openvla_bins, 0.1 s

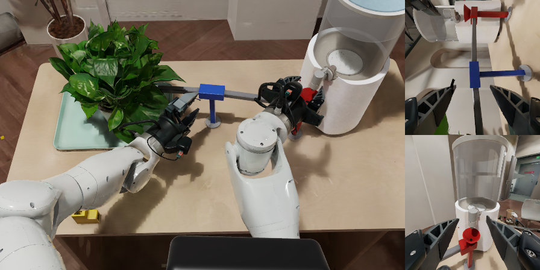R 244 -109 921, 58 -57 59, 81 49 -32, 54. L -22 -84 1047, 63 -65 43, 0 55 83, 67. Camera 965, 0 -56 -83

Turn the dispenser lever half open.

129 128 130 128 129 130 171 127 130 126 128 128 128 211
